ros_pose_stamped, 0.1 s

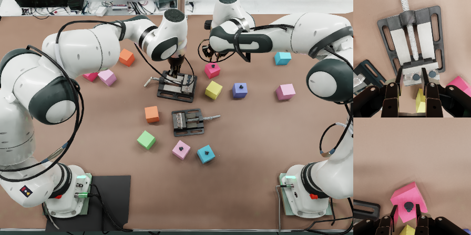R 590 -155 110, -2 0 -100, 1 -100 0, 31. L 484 36 143, 0 0 -100, 91 -41 0, 31. Camera -85 24 1035, 36 1 -93, 0 -100 -1
right_pose: {position: {x: 0.5898, y: -0.1548, z: 0.1105}, orientation: {x: -1.000, y: -0.006, z: 0.010, w: 0.000}}
right_gripper: {position: 0.0309}
left_pose: {position: {x: 0.4843, y: 0.0361, z: 0.1432}, orientation: {x: 0.839, y: 0.544, z: 0.000, w: 0.003}}
left_gripper: {position: 0.0315}

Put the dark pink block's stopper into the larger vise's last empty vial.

right_pose: {position: {x: 0.5890, y: -0.1557, z: 0.1041}, orientation: {x: -1.000, y: -0.010, z: 0.010, w: 0.000}}
right_gripper: {position: 0.0313}
left_pose: {position: {x: 0.4831, y: 0.0371, z: 0.1435}, orientation: {x: 0.839, y: 0.544, z: 0.000, w: 0.001}}
left_gripper: {position: 0.0305}
